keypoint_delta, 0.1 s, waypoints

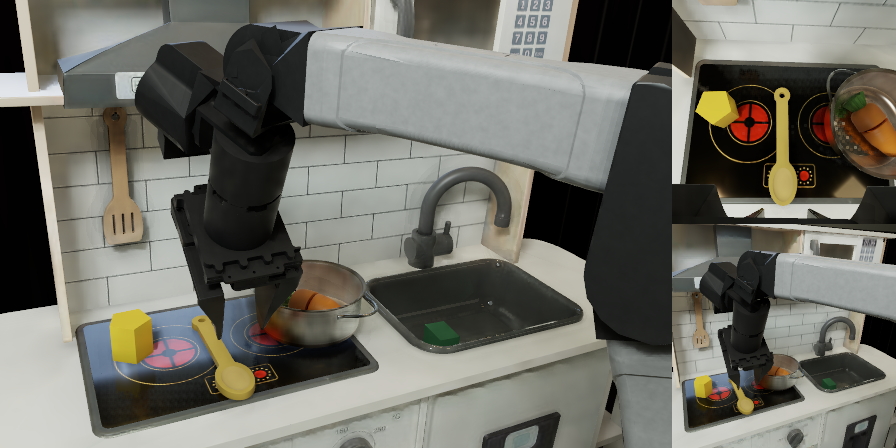R -71 299 494, -19 86 47, 90 -4 43, 37. Camera 378, 2 38 93, 100 -5 0

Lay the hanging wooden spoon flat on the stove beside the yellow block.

R502489497498496503490499499
